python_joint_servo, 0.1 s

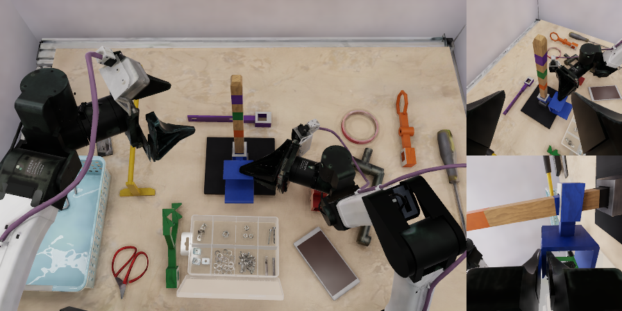R joints 22 114 40 67 -46 92, 336 -16 124, 38 92 -9, -17 -3 -99, 6. L joints -13 76 81 -20 47 11, 343 107 381, 48 -86 -17, -87 -49 -1, 88. Camera -7 1 983, 40 2 -92, 0 -100 -2
right.servo_j([0.381, 1.993, 0.697, 1.167, -0.803, 1.611])
right.gripper.move(0.006)
left.servo_j([-0.219, 1.328, 1.422, -0.341, 0.820, 0.201])
left.gripper.move(0.088)

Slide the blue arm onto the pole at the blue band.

right.servo_j([0.379, 1.981, 0.702, 1.190, -0.833, 1.625])
right.gripper.move(0.000)
left.gripper.move(0.089)
